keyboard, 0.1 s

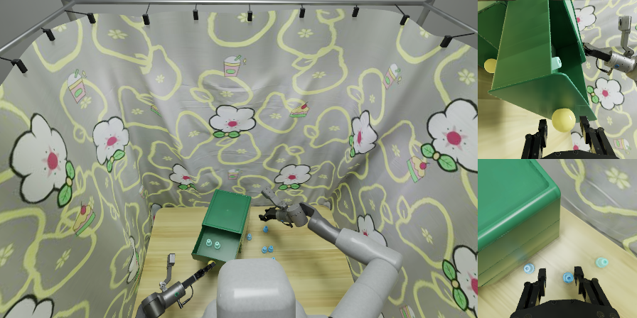R 135 1065 621, -43 77 47, 74 0 67, 38. L -108 1065 367, 74 21 64, 34 -94 -8, 45. Camera 1257, 1 73 68, 100 -1 0

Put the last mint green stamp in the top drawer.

R> d7 f10 w8 i1
